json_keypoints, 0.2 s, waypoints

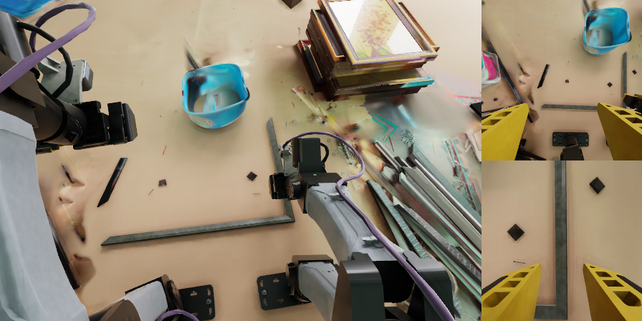R 247 -172 45, 45 0 -90, -3 -100 -1, 51. L 275 201 323, 47 0 -88, 2 -100 1, 93. Camera -18 -7 687, 48 -7 -87, -15 -99 0
{"right": {"points": [193.0, -172.6, 152.5, 247.4, -136.7, 45.6, 245.6, -208.1, 44.6]}, "left": {"points": [218.1, 200.5, 428.4, 276.0, 144.5, 323.0, 273.5, 257.5, 322.2]}}

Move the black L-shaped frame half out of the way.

{"right": {"points": [193.2, -172.0, 150.7, 248.0, -136.9, 43.8, 245.9, -207.8, 43.0]}}
